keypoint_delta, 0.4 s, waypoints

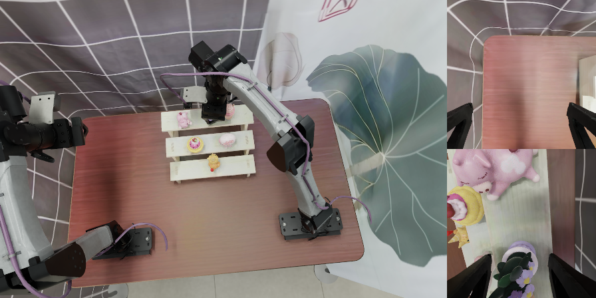R -51 748 373, -23 97 -8, 2 8 100, 54. L -415 632 265, -4 89 45, 99 -1 10, 90. Camera 941, -1 95 32, 100 1 0

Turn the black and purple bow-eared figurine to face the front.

R500500500501503528500498474 L500500500
